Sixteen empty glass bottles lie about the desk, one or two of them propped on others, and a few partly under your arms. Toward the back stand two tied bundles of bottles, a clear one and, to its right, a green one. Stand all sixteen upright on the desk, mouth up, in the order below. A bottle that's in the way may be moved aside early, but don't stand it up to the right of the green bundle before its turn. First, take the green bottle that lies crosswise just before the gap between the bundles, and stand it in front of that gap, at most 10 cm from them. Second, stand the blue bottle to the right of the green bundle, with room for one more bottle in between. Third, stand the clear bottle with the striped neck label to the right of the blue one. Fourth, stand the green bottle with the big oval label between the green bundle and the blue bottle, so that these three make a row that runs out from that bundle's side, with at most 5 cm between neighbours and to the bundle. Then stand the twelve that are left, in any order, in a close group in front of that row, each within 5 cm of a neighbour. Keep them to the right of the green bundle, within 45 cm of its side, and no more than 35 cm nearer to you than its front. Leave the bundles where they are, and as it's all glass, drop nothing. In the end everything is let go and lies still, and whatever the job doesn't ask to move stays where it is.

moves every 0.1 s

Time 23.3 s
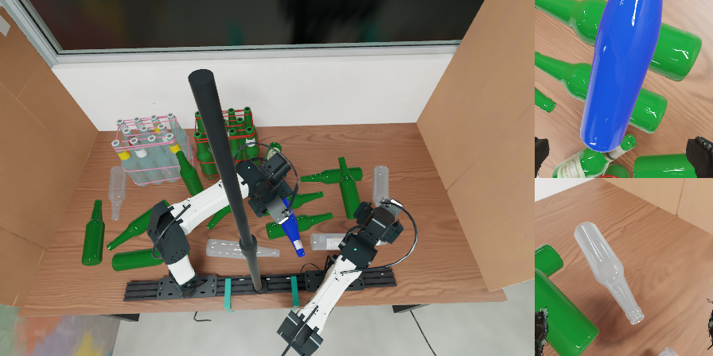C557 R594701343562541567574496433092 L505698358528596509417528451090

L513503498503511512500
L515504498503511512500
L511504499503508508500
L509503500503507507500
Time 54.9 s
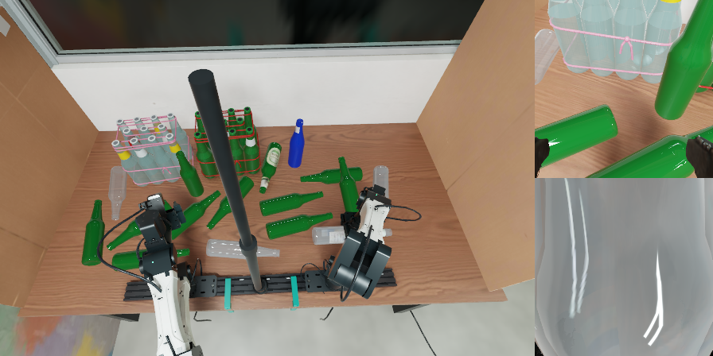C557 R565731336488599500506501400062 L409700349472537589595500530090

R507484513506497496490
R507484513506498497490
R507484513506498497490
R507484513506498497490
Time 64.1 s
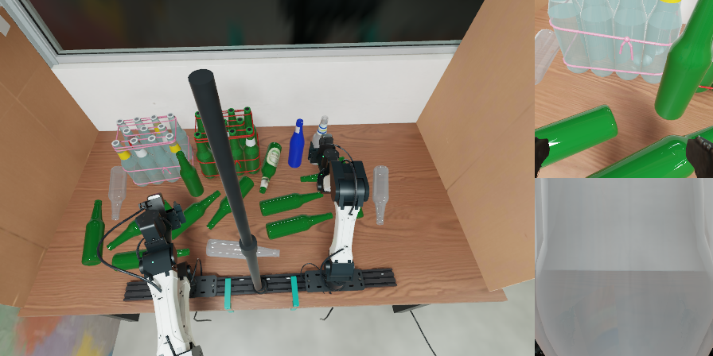C557 R556725441495511599600497506062 L409700349472537589595500530090

R499504499498500500519
R499504499498500500519
R500503499499500500517
R505474509508502499500
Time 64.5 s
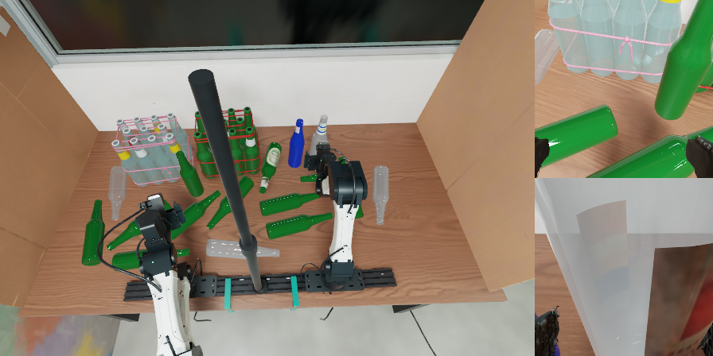C557 R554735437493523597600498508080 L409700349472537589595500530090

R507464511511502499500
R507468510509502499500
R507458507510502499500
R506449502511502499500
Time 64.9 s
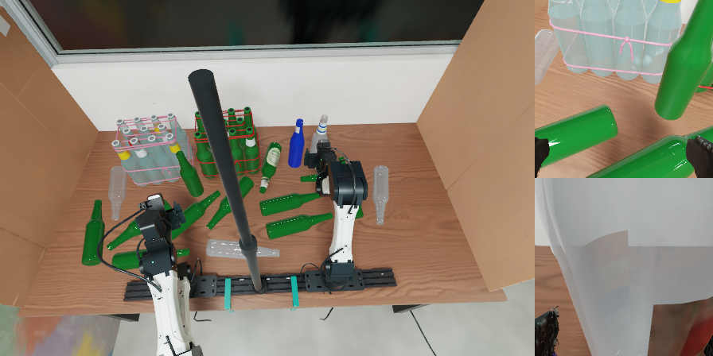C557 R554730438493518598600498508080 L409700349472537589595500530090

R507449489510502500500
R508460475506502500500
R510476464
R511482461499503500500
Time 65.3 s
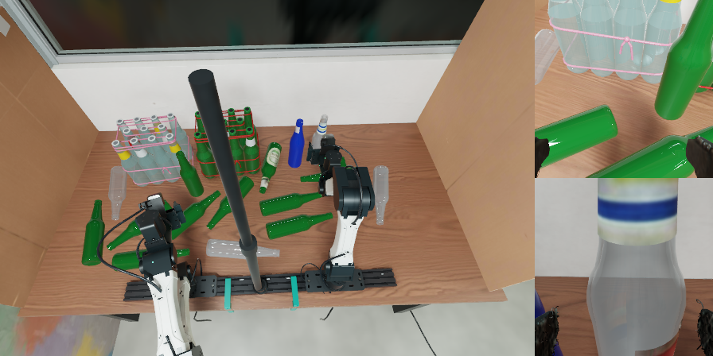C557 R556715432494509599600497506080 L409700349472537589595500530090

R500485463496502501482
R488488465493500502482
R478488472490500505491
R472487478488501507500
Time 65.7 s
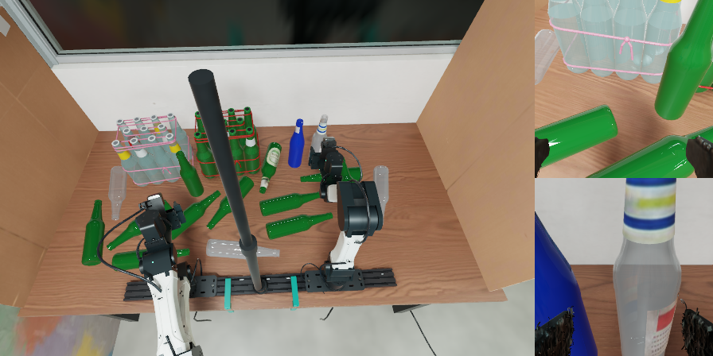C557 R551711422492519598600500508063 L409700349472537589595500530090

R470490484485503508500
R471491489485505509500
R470488495485506509500
R468487497485506510500
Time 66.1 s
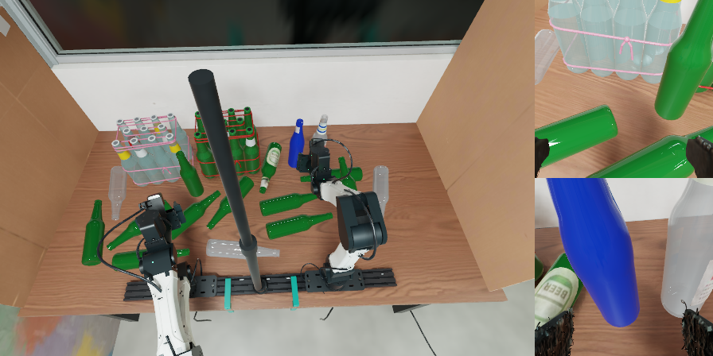C557 R540713415490541591599508508063 L409700349472537589595500530090

R469494499484507509500
R471501500484507508500
R470504500483508508500
R468511499480508508500
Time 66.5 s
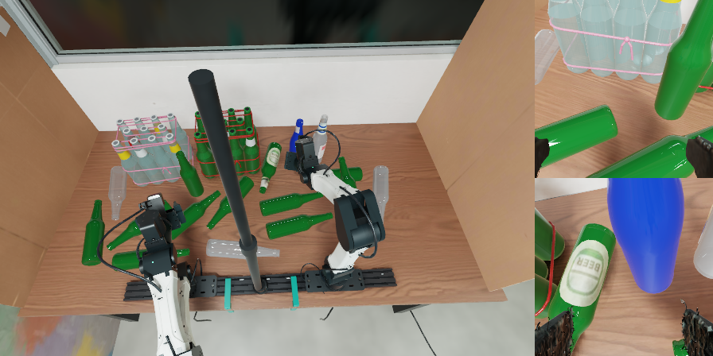C557 R527714410489563577599516501063 L409700349472537589595500530090

R464511497479508508500
R464507497480508508500
R476503501488507506500
R479504501489507505500
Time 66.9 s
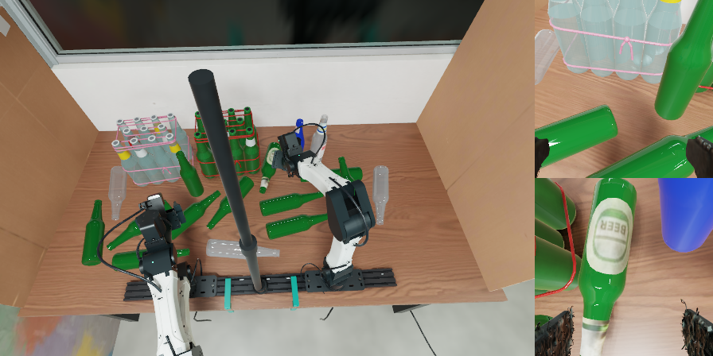C557 R516716406488578562597521492063 L409700349472537589595500530090

R480509497486506504500
R477511496486505504500
R483508499491504504500
R486507499492503504500
